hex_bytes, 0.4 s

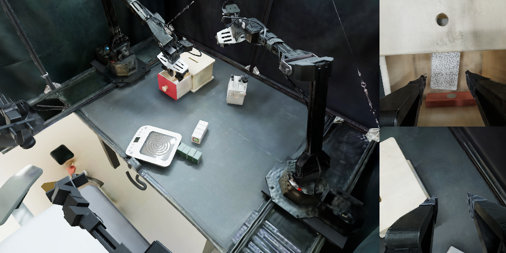R 164 602 965, -23 73 65, 94 -1 34, 31. L -55 722 878, 17 96 24, 74 4 -68, 41. Camera 794, 1 77 63, 100 -1 0

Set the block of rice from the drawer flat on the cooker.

8008008008008008008687FA7FE80B800800800601
